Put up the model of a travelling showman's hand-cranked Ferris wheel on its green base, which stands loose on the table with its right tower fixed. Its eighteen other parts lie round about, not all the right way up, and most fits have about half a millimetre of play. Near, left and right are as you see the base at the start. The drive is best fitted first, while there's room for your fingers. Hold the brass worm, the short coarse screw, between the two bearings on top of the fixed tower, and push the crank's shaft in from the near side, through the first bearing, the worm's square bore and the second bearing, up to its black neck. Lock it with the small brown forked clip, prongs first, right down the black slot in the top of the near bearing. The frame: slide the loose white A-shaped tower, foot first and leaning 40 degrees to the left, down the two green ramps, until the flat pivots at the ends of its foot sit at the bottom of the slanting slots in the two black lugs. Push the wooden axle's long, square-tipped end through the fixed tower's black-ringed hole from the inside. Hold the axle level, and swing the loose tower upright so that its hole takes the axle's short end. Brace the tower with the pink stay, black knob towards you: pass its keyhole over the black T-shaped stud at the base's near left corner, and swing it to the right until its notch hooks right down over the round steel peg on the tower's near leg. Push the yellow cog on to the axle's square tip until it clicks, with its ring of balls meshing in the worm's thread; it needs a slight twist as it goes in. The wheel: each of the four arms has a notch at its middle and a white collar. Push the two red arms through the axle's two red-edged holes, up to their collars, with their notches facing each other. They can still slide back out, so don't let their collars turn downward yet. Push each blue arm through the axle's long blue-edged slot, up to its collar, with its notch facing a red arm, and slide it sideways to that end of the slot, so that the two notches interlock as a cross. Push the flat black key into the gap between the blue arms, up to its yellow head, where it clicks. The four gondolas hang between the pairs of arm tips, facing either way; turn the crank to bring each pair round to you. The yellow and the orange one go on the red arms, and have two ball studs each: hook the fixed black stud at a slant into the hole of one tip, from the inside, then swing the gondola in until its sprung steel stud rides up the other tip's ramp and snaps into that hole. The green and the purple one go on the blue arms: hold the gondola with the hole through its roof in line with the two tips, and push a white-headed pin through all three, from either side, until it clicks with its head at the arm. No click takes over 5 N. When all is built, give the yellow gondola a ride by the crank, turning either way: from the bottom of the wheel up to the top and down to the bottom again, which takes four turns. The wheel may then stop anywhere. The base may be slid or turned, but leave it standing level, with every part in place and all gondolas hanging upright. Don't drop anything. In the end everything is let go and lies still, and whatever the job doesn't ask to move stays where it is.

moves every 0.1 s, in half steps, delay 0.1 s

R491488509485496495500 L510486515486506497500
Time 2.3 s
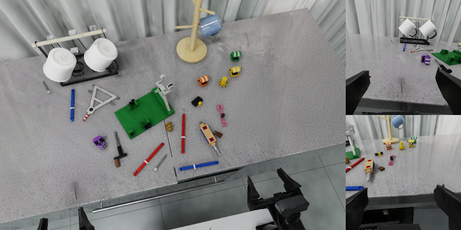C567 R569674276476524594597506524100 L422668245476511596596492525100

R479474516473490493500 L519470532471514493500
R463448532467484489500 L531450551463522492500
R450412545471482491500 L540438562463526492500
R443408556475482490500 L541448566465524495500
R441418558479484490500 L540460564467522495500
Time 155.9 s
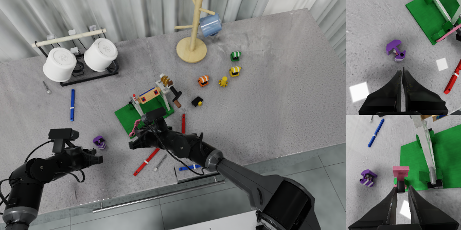C567 R469678310429561536569549552017 L434675291525586544597475494000

R494490501494502501500
R492488505486504499500
R492490503488504499500
R498492498492502501500
R498490498
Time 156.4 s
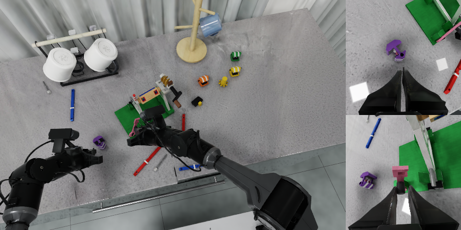C567 R468678311431563535571551548017 L434675291525586544597475494000

R498490498
R498492498
R498492498
R498492498
R498492498
R498492498
R498494498
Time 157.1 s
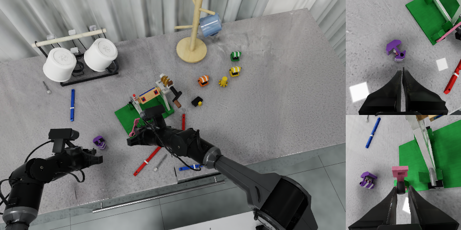C567 R468678311431564534571552547017 L434675291525586544597475494000

R500494500
R500494500
R500496500
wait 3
R498494504
R497492508
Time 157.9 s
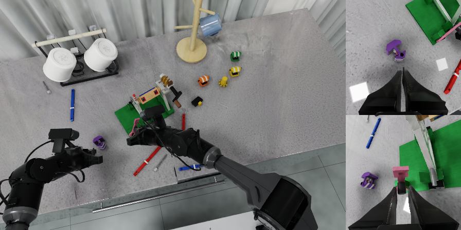C567 R468678311431563534571552547017 L434675291525586544597475494000

R497494508
R499500506
R500506502
R500508500
R500510500
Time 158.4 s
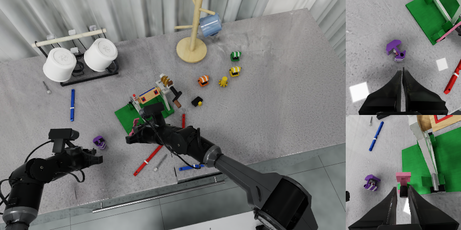C567 R467676312430562535570552548017 L434675291525586544597475494000

R500510500
R500508500
R500508500
R500504500
hold
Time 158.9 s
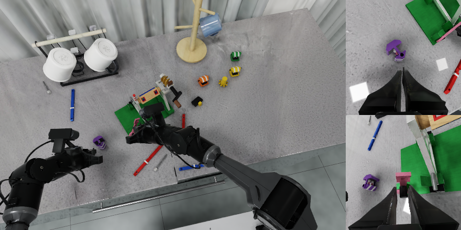C567 R467676312430563535571552548017 L434675291525586544597475494000

hold
hold
R500500500500500500484
R500500500500500500484
R500500500500500500490
